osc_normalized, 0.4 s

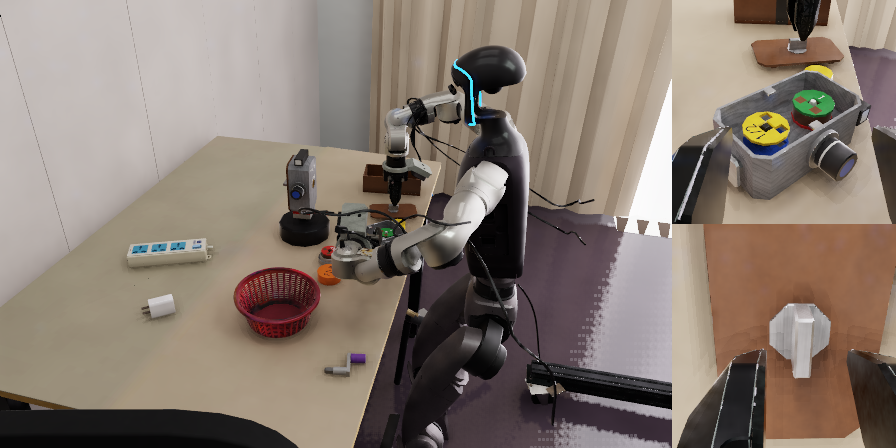R 253 -165 45, -1 0 -100, -38 93 0, 30. L 229 154 136, 14 -98 -16, -99 -15 5, 53. Camera -97 1120 756, 32 -80 -51, -93 -37 0

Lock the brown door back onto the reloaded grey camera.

[0.000, -0.009, -0.072, 0.000, 0.000, 0.000, 0.27, 0.000, 0.000, 0.000, 0.000, 0.000, 0.000, -0.31]
